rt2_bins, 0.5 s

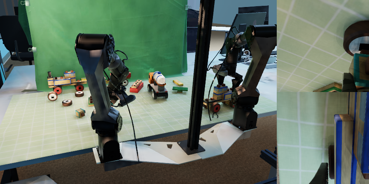R 174 -354 111, 0 -1 -100, 99 11 0, 83. L 245 239 74, 50 10 -86, -42 90 -14, 32. Camera -689 424 499, 88 -31 -36, -33 -94 0

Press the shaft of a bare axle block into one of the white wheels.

0 128 128 128 128 128 128 42 127 129 123 128 128 128 207
